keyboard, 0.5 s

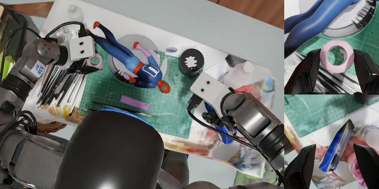R 164 825 110, -20 97 16, 61 0 79, 49. L -124 896 241, 66 75 8, 13 -1 -99, 42. Camera 942, 0 99 17, 100 0 0

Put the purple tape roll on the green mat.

L> d7 r6 s20 x12
